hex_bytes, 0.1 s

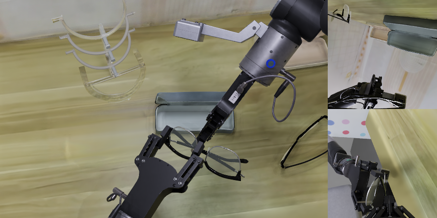R 57 673 226, -55 55 -62, 29 83 48, 0. L 27 648 218, 54 -5 84, -80 27 53, 55. Camera 850, 0 92 39, 100 0 0

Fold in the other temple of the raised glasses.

7FF8187447F58017FFFFF7FB7FE8008008008005DB
